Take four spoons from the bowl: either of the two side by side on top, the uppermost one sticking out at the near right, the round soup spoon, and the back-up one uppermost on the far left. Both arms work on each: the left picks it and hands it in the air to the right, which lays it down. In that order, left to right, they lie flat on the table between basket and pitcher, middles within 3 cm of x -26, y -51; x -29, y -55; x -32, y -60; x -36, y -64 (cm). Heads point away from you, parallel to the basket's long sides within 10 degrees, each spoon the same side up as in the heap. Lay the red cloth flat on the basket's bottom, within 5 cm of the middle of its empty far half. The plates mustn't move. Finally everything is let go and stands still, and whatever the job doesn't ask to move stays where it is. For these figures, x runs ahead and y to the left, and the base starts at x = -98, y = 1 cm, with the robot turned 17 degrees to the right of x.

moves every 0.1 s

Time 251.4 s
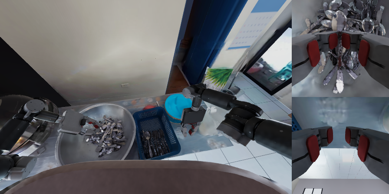C551 R583702318504595469599500513038e590580296 L405697328553584512521500402012e364606259 E500550

hold
hold
hold
hold
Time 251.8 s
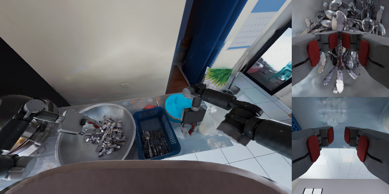C551 R583702318504595469599500513034e590580296 L405697328553584512521500402012e364606259 E500550

hold
hold
hold
hold
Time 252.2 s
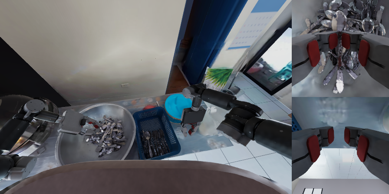C551 R583702318504595469599500513034e590580296 L405697328553584512521500402012e364606259 E500550

hold
hold
hold
hold
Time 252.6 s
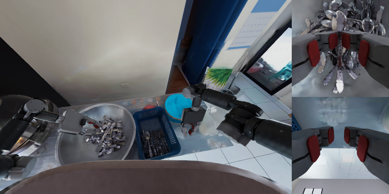C551 R583702318504595469599500513035e590580296 L405697328553584512521500402012e364606259 E500550

hold
hold
hold
hold
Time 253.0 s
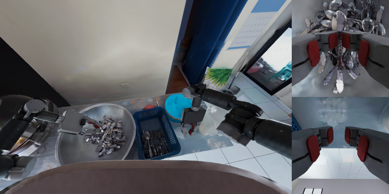C551 R583702318504595469599500513037e590580296 L405697328553584512521500402012e364606259 E500550

hold
hold
hold
hold
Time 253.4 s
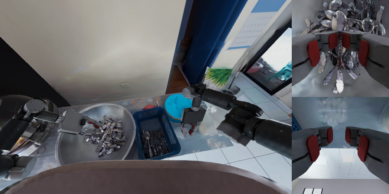C551 R583702318504595469599500513038e590580296 L405697328553584512521500402012e364606259 E500550

hold
hold
hold
hold
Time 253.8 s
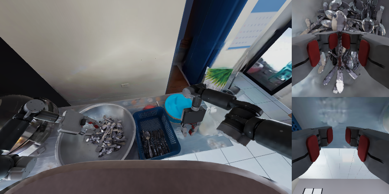C551 R583702318504595469599500513038e590580296 L405697328553584512521500402012e364606259 E500550

hold
hold
hold
hold
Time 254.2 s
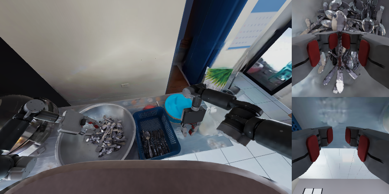C551 R583702318504595469599500513035e590580296 L405697328553584512521500402012e364606259 E500550

hold
hold
hold
hold
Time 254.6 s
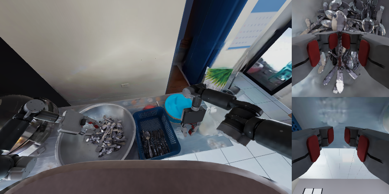C551 R583702318504595469599500513034e590580296 L405697328553584512521500402012e364606259 E500550

hold
hold
hold
hold
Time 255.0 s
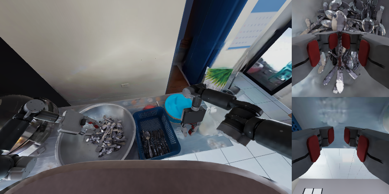C551 R583702318504595469599500513035e590580296 L405697328553584512521500402012e364606259 E500550

hold
hold
hold
hold
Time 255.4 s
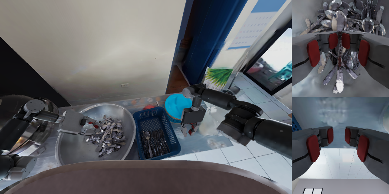C551 R583702318504595469599500513035e590580296 L405697328553584512521500402012e364606259 E500550

hold
hold
hold
hold
